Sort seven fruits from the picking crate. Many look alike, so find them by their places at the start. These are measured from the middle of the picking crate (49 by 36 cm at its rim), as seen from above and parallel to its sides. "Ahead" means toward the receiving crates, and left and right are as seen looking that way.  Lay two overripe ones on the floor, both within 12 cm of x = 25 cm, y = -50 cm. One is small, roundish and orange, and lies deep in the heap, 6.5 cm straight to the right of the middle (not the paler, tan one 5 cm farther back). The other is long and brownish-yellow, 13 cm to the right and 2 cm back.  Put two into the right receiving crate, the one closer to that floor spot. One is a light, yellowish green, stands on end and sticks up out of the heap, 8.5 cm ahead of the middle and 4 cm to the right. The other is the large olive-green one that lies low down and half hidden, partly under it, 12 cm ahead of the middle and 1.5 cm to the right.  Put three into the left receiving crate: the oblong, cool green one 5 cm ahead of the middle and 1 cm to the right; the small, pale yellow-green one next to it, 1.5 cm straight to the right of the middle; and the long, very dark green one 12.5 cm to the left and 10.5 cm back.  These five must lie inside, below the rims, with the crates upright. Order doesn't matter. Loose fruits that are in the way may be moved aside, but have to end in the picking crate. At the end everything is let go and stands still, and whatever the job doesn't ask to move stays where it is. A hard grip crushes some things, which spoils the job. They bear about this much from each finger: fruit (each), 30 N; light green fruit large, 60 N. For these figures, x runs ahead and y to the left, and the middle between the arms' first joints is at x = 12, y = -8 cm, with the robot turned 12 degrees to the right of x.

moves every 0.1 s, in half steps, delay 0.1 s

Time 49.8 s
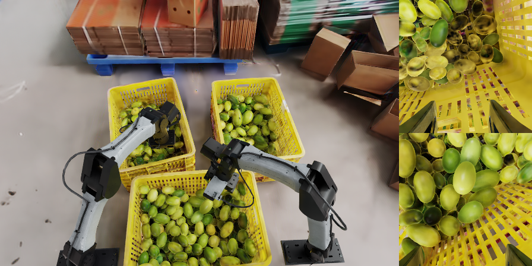C557 R519721330487599492410491544067 L465723376503599513600497503044

R473564488536494483500
R465594485529520484500
R461620489521548486500
R459642490513566489500
R470630499509568493500
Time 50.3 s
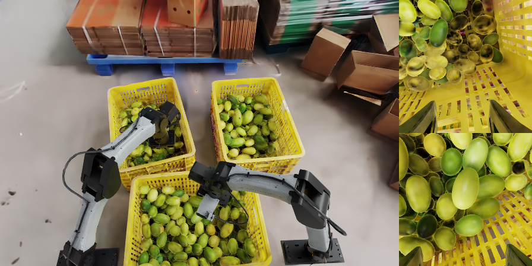C557 R513733322495600506410493543067 L465723376503599513600496503044

R480604504506564497500
R485568511506550501500
R489550511504538500500
R493540509504522498500
R497536508504512496500
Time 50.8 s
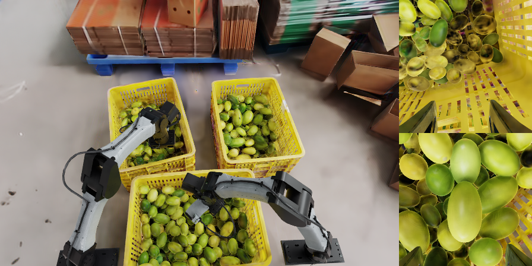C557 R510746322498600507427494568067 L465723376503599513600496503044

R499532506504506496500
R501530506504504496500
R501530506503504494500
R504530504503502494500
R504526504503502494500
